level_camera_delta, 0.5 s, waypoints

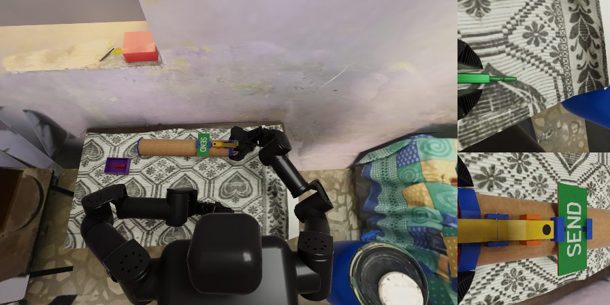R -4 1118 437, -65 76 1, 2 0 100, 92. L -9 1137 104, 51 85 -14, -25 0 -97, 25. Camera 1153, -1 94 35, 100 1 0

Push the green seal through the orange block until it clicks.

R500501500501500500475 L502499500500500499475
